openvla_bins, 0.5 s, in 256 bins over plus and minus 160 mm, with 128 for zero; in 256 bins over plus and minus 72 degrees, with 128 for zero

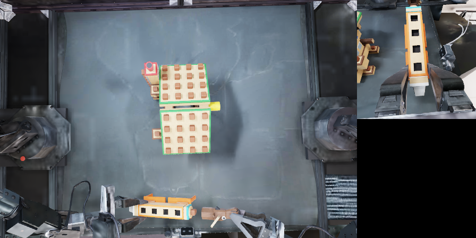R 137 231 626, -89 -33 33, 32 8 94, 21. L -94 243 699, 90 1 44, 2 100 -8, 31. Camera 856, -1 -7 -100

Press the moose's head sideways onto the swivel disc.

126 128 129 129 127 128 0 128 128 128 128 128 128 0
